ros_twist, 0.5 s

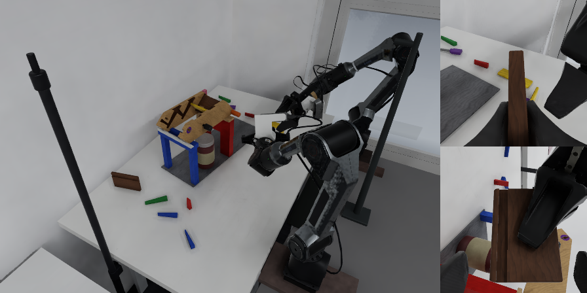R 221 -58 191, 37 87 -33, 4 34 94, 75. L 246 -1 183, 33 -92 -22, -91 -37 17, 10. Camera -27 787 775, 38 -68 -63, -87 -49 0

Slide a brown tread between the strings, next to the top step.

right_twist: {linear: {x: 0.057, y: -0.007, z: 0.026}, angular: {x: 0.02, y: -0.04, z: -0.25}}
right_gripper: {position: 0.032}
left_twist: {linear: {x: -0.003, y: 0.019, z: -0.029}, angular: {x: 0.19, y: -0.23, z: -0.03}}
left_gripper: {position: 0.000}
